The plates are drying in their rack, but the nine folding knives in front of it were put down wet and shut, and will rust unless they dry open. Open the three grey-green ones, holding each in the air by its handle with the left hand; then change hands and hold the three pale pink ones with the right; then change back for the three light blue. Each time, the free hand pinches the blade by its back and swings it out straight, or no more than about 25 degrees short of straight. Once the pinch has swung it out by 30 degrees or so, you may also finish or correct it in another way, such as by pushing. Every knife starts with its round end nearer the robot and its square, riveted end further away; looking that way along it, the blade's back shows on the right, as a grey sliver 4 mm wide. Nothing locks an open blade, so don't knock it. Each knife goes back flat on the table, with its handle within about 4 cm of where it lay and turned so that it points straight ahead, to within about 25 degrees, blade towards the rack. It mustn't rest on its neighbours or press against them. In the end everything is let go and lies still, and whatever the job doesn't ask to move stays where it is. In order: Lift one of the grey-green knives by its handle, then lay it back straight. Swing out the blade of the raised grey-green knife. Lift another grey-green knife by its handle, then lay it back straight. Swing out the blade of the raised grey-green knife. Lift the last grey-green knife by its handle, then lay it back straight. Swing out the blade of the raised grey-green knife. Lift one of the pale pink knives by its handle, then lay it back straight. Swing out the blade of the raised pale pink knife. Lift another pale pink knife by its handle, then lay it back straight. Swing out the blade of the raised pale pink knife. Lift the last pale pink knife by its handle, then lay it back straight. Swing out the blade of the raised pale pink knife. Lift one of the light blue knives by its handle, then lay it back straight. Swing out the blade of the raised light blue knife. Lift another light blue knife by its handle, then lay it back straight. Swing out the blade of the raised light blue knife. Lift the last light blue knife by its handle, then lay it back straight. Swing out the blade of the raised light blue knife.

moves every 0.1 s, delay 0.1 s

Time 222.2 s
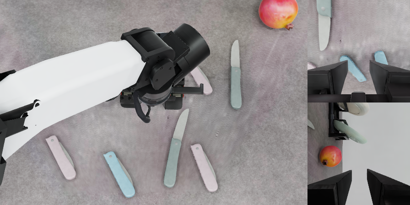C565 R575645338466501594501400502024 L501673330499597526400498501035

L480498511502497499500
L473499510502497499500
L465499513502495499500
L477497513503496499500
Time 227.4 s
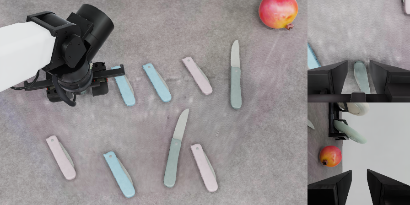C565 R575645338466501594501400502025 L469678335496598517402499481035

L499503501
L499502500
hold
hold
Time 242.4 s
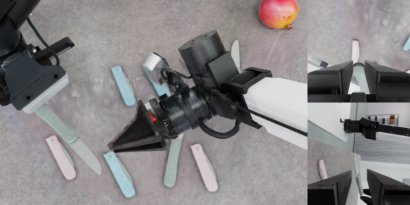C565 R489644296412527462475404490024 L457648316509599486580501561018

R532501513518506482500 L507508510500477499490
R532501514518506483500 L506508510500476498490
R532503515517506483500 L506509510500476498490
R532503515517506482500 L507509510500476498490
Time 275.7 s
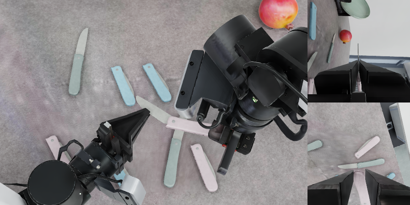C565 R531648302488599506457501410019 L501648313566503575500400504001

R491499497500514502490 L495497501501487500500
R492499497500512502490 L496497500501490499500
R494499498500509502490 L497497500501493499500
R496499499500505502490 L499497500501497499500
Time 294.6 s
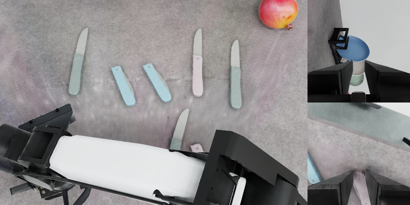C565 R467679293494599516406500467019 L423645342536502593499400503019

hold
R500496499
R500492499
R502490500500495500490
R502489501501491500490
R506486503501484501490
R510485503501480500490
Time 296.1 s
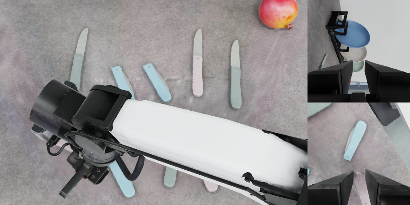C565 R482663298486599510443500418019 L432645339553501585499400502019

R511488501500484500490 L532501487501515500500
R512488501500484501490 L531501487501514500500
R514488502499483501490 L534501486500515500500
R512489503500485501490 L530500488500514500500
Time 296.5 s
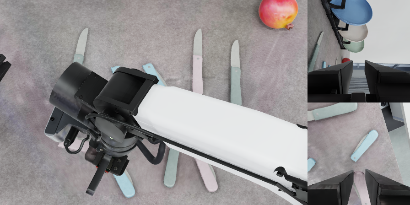C565 R488659299485599507461500408019 L445646334569501572499400502019

R512489502500484501490 L531501488500514500500
R514489501499482501490 L534502486500516500500
R512490501499485501490 L530502487500514500500
R513490501499484501490 L530502487501514500500
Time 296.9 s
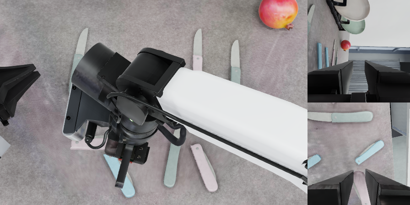C565 R494656301484599503479500402019 L457646329582500558499400502019

R514490501499483502490 L533502486501515500500
R513491501499485502490 L529501487501514500500
R513492501499484501490 L529500487500514500500
R515492501499482501490 L533501485500515500500
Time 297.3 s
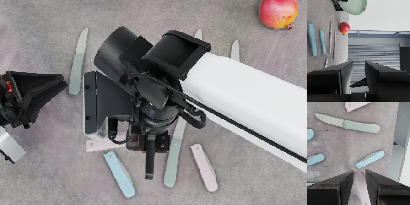C565 R500653303484599500498499400019 L469646325591500542499400502019

R513492501499485502490 L530503486499514500500
R513492501499484502490 L529503486499514500500
R515493501499482502490 L532503485500515500500
R514493500499484502490 L529503486499513500500
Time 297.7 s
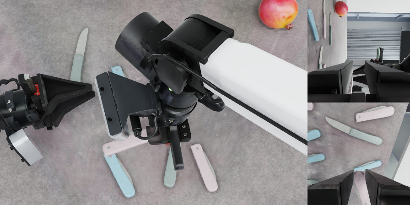C565 R506651305485599496517499401019 L481646320597499524499400501019

R514494500499484502490 L529503487499514500500
R515495500498483501490 L532503486499515500500
R513495500498485501490 L528503486499514500500
R513495500498484502490 L528503485499514500500
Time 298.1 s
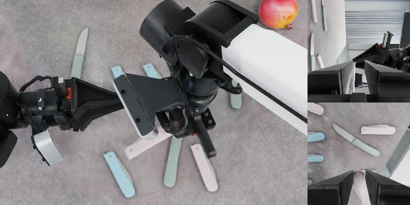C565 R513650307486599493536498407019 L493646315600498505498400501019

R515494502499483503490 L531503484498515500500
R513494501499485502490 L528504486498514501500
R510495500499484502490 L524503488498514501500
R509496500499484502490 L521503489499513501500
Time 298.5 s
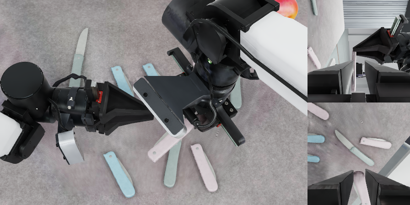C565 R519649308488599490553498415019 L504646311599498487498400501019

R509496500499486502490 L519504488499513501500
R505496498498491502490 L512504491498509501500
R503497498498491502490 L509504493498508501500
R503497499499491502490 L509503494499508501500
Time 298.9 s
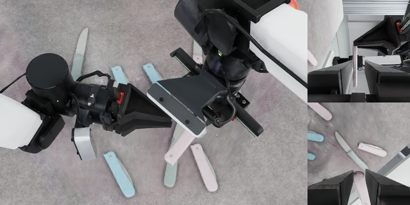C565 R523649309489599488565498424019 L511646307596498473498400501019

R503497498499491501490 L509503493499509501500
R502496498499492501490 L508504493499508501500
R501497498499494501490 L506504495498506501500
R502497499499494501490 L505503495499505501500
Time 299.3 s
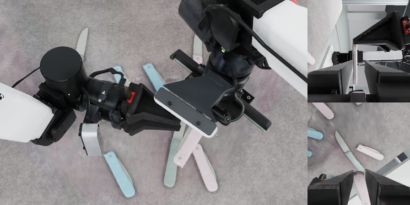C565 R525649310490599486572498431019 L514646306593498464498400501019

R503497499499494501490 L506503495499506501500
R503497498499495501490 L506503495499506501500
R501497498499496501490 L504504496498505501500
R500497498499497501490 L502503497499503500500
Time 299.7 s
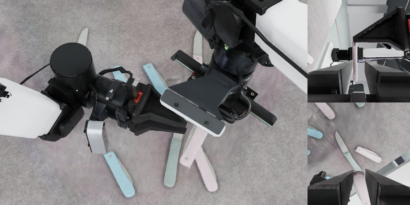C565 R526649310491599486577498436019 L516646305591498459498400501019

R500497498 L501503497
R499497497 L501502498
R499497497 L501502498
R499497497 L500502498
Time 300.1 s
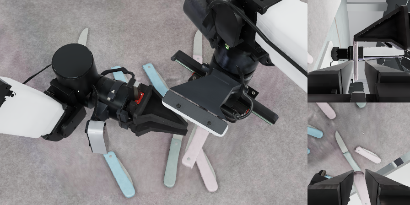C565 R526649310491599486578498437019 L516647304590497457498400502019

R499497497 L500502498
R499497497 L501502499
R499497497 L501502499
R499498498 L500502499
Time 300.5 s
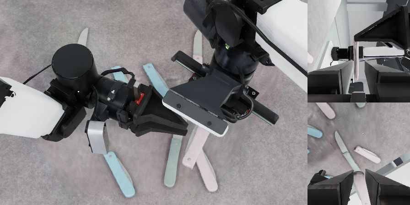C565 R526649310491598485578498437019 L516647304590497457498400502019

R498498498 L500502498
R498499499 L500503498
R498499499 L501502499
R498499499 L501502499
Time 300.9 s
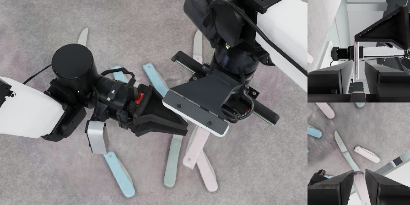C565 R526649310491598485578497437019 L516647304590497457498400502019

R498499499 L500502499
R498499499 L500502499
R499499499 L500502499
L501502499
L501502499
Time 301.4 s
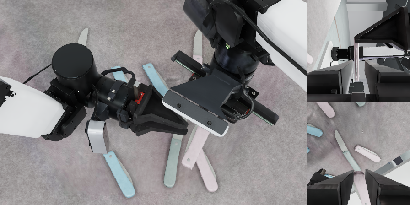C565 R526648310490598485578498437019 L516647304590497457498400501019

L500503499
L500503499
L500502499
L500502499
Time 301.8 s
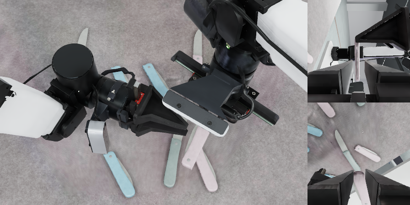C565 R526648310490598485578498437019 L516647304590497457498400502019

L500502499
L501502499
L501502499
hold
L502502498
L504502497
L505501496
L506501497
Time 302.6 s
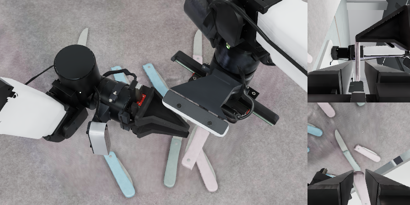C565 R526648310490598485578498437019 L517647303590497456498400502019

L505501499
L504502499
L502502500
L501502501
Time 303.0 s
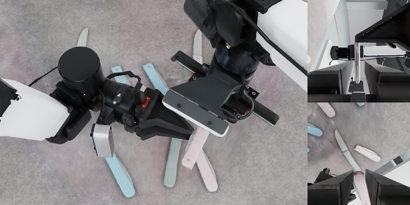C565 R526648310490598485578498437019 L518647302590497456498400502019

hold
hold
L501501501499499501482
L501501501499499501482
L500501501500499500495
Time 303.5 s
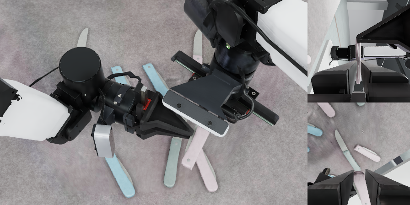C565 R526648310490598485578498437019 L518647302590498456499400503004

L500500500
hold
hold
R501500500500502499490 L499500502500497500500
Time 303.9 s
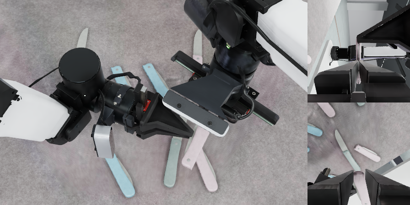C565 R526648310490598485578498437019 L518647302590498456498400503001

R502500500500505499490 L498500503500495500500
R504500501500510500490 L495500505500490501500
R506500501500515500490 L493500507500485501500
R508500501500519499490 L492501509500482500500
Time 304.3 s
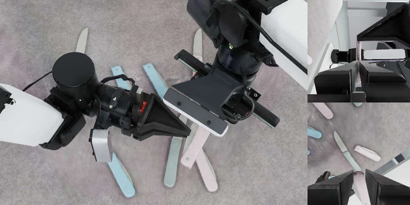C565 R527648309489598485573498432019 L517647303594498465499400503001

R508500501500521499490 L491501510500481500500
R507500500500523499490 L490500510500480500500
R506500499500523500490 L489500509500480500500
R505500498500523500490 L490500509501480500500
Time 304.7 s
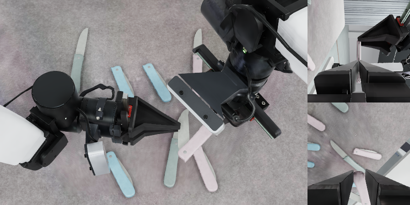C565 R530648309487598488554497416019 L513648306599498489499400503001

R505499498500523500490 L490499508501479501500
R503499498500522500490 L490499508501479501500
R502500498500522500490 L490499508501479500500
R501500497501523500490 L490499508501479500500
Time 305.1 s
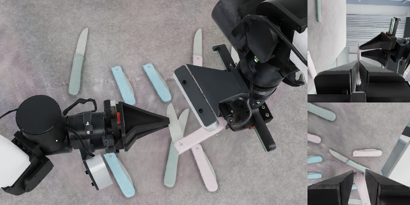C565 R532648308485599492529497404019 L509648308599500515499400504001

R500499497501523501490 L490498507501479500500
R499499497501523501490 L490498507502480500500
R497500497500523501490 L490498507502479501500
R496499497500523501490 L490498506501479501500
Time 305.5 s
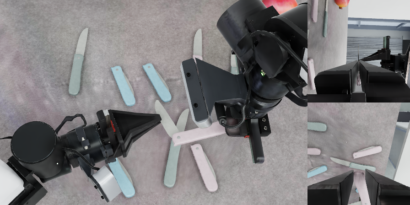C565 R533648305485599497502497400019 L506648310592501540499400504001

R495499497501523501490 L490498506501479501500
R494499496501522500490 L490498505502479501500
R493499497501522501490 L490498505502479501500
R492500497501521501490 L491498505502480501500
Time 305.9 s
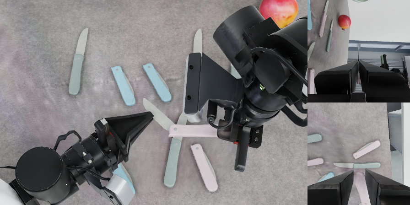C565 R532648303486599501474498403019 L503648311578502563499400504001

R491500497501521501490 L492498505502481501500
R492499499501515501490 L494497503502486501500
R493499499501513502490 L494497503501488501500
R493500499501514501490 L494498503501487501500
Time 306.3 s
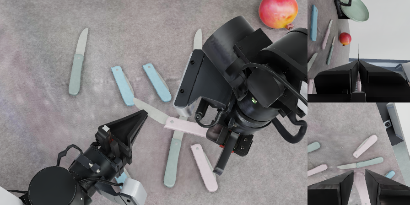C565 R530648302487599505454499411019 L500648312563502578499400503001

R493500500501512501490 L495498502501489500500
R494500501501509501490 L496498502501492500500
R496500501501505501490 L498498501501496500500
R497500502 L498498501
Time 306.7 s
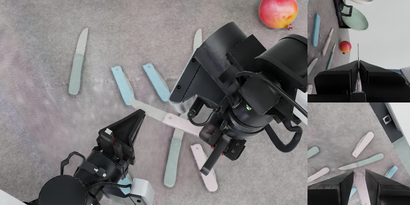C565 R528648301488599507443499418019 L499648313553502585499400503001

R498500503 L499498501
R498500503 L499498501
R498500503 L499498501
R498499503 L499498501
R498499503 L499498501
R498500502 L499498501
R498500502 L499498501
R498500503 L499498500
R498500503
R498499503
R498499503
R498500502
R498500502
R498500503
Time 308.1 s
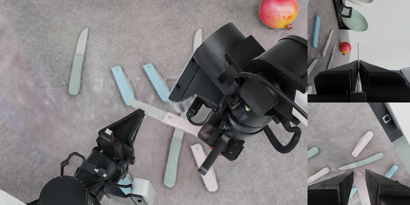C565 R528648301488599507442498419019 L499648313553502585499400503001

R499500502
R499500502
R499500502
R499500502
R499500502
R499500502
R500500502
R500500502
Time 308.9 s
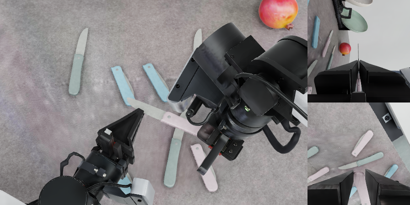C565 R528648301488599507442498419019 L499648313552502585499400502001

hold
L501500500500500500526
L501500500500500500526
L500500500500500500517
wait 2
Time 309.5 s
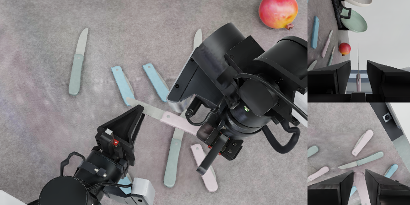C565 R527648301487599507442499419019 L499647313552501585500400502026

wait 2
L497501495
L494501490
L493499490
L492498492500498499500
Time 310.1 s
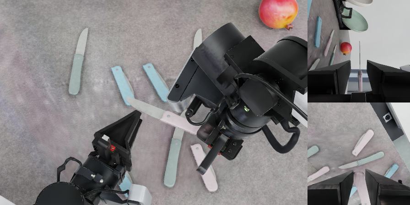C565 R528648301488599508442499419019 L497648311552502585501400502026

R494500499500504500490 L483498498
R488500498500508500490 L473499503500497500500
R478502497500513501490 L469498510500497499500
R472503497500517501490 L469498515500498499500
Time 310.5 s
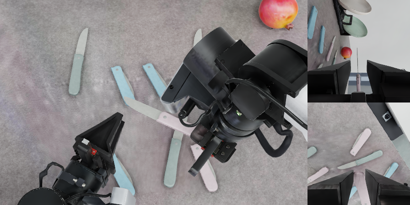C565 R525648300489599508437499422019 L489648310549502587501400502026

R477503499500515501490 L477498513
R475504498501515501490 L479498515500500499500
R469506497501516501490 L476498519
R468507497501515501490 L477499518500500500500
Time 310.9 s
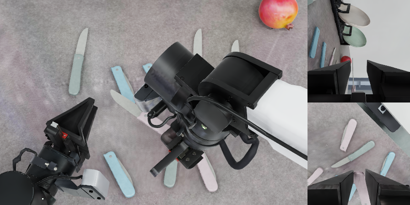C565 R515651298490599510425499434019 L478647317546502589500400502026

R470508498500516501490 L478500517
R471508499501516500490 L474500518500500500500
R469509498501516500490 L472501519
R470510497501516500490 L471500516499500500500
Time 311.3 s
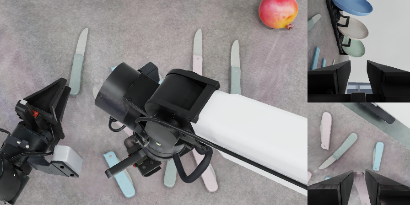C565 R502654296492599511414499449019 L467646325543501590499400501026

R471511498501516500490 L470500513
R471512498501516500490 L469502512499501500500
R482507500501511500490 L482503506
R482508500501511500490 L482501505499501500500
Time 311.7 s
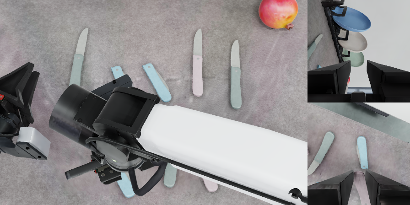C565 R491659294494599513407499464019 L454645331541500591499400501026

R476511499501514499490 L473501508
R473514496501514499490 L470502509498500500500
R472515496501515499490 L472503508498500500500
R471515498501517499490 L470503509
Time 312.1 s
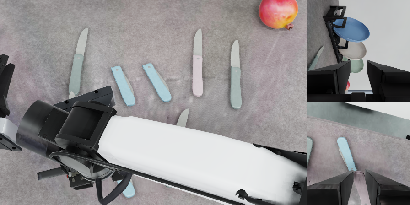C565 R481664292496599514402499478019 L443645334540500592499400500026

R476515498501515498490 L474503509
R477516497500517498490 L476503509498500500500
R478515498501518498490 L477503509
R486512499501514498490 L483504506
